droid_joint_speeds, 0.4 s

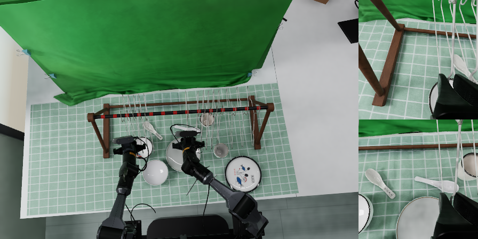R joints 46 113 -94 -37 53 63, 418 -14 164, 64 -1 -77, -1 -100 1, 14. L joints -13 88 -59 36 24 -47, 422 257 158, 70 8 -71, 11 -99 0, 15. Camera 165 41 1524, 24 -2 -97, -7 -100 0

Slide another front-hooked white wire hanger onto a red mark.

[0.06, -0.39, 0.25, -0.09, 0.03, 0.19, 0.85, 0.00, 0.01, -0.01, -0.03, 0.01, 0.04, 1.00]
